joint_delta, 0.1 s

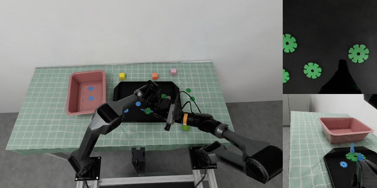R joints 20 65 -16 -68 -46 34, 192 -66 210, 40 87 -30, 92 -37 15, 1. L joints -50 130 -106 -2 64 71, 295 -73 50, 3 -9 -100, -85 52 -7, 48. Camera -111 20 932, 49 -3 -87, -8 -100 -1

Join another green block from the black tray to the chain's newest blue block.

R500500500500500500499 L495508497506503505501
